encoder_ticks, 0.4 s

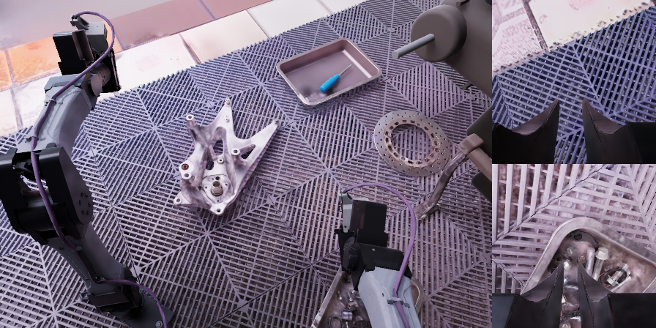R joints 20 96 64 -35 11 -14, 344 -167 66, 44 -4 -90, 46 -85 26, 14. L joints 40 108 92 -16 3 5, 418 593 196, 68 51 -53, 58 -82 -5, 23. Camera 76 -23 804, 43 25 -87, 50 -86 0
2278,3136,2777,1654,2169,1893,14,2504,3273,3091,1869,2077,2102,23

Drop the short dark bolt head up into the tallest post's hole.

2270,3165,2778,1651,2209,1880,13,2504,3273,3091,1869,2077,2102,23
